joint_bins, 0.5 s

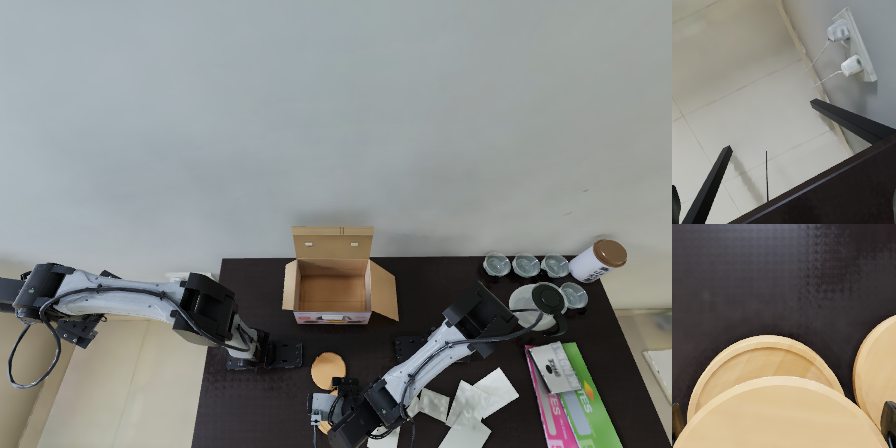R joints 126 85 42 -25 19 36, -140 49 58, 4 48 -88, 100 -5 2, 92. L joints 84 92 99 -84 11 19, 65 543 255, 21 20 -96, 89 -45 10, 98. Camera -162 47 1001, 50 -2 -86, -3 -100 1

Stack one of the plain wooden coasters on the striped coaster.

127 134 122 140 128 128 223 128 128 128 128 128 128 255
